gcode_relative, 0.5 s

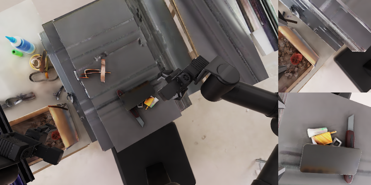R 398 -177 277, -12 37 -92, 94 34 1, 96. L 372 336 325, -8 -10 -99, -76 65 0, 70. Camera 399 -27 1133, 2 -4 -100, -34 -94 3

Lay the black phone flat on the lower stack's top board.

T1 G91 G1 X5.5 Y119.6 Z-6.7 A-10.4 B6.3 C-4.2 S94.7
T2 G91 G1 X0.0 Y0.0 Z0.0 A0.0 B0.0 C0.0 S70.9
